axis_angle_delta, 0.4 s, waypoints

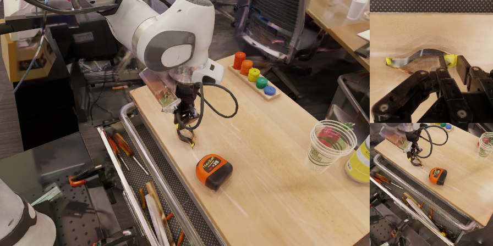R 457 96 37, -12 0 -99, -3 100 0, 21. Camera 234 -357 595, 31 59 -74, 89 -46 0

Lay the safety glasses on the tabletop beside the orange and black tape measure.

position: 0.7 -0.5 -0.4; rotation: -0.58 -0.82 -0.05 0.7; gripper: 0.0
